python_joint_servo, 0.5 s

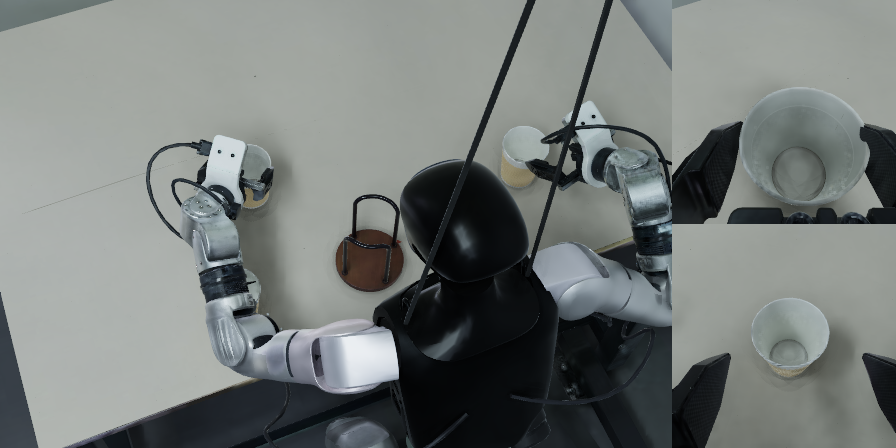R joints 7 -49 -49 -33 42 71 36, 245 -289 122, 79 21 -58, 25 -97 -1, 82. L joints -46 41 -4 14 -19 39 -43, 409 137 102, 68 -58 -46, -65 -76 -1, 71. Camera -387 325 1313, 46 -19 -86, -38 -92 0
right.servo_j([0.115, -0.861, -0.859, -0.568, 0.733, 1.232, 0.630])
right.gripper.move(0.082)
left.servo_j([-0.805, 0.709, -0.069, 0.248, -0.330, 0.689, -0.751])
left.gripper.move(0.071)

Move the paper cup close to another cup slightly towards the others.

right.servo_j([0.115, -0.861, -0.859, -0.564, 0.733, 1.232, 0.630])
left.servo_j([-0.704, 0.800, -0.044, 0.195, -0.379, 0.581, -0.944])
left.gripper.move(0.069)
